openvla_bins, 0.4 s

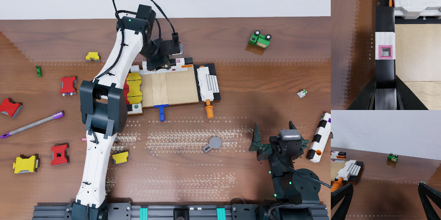R 300 45 648, 2 -89 45, 99 -6 -15, 91. L 8 -166 841, 52 25 82, 10 93 -35, 22. Camera 794, -2 -35 -93

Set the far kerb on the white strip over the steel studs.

128 128 128 128 128 128 255 129 130 132 128 128 128 30
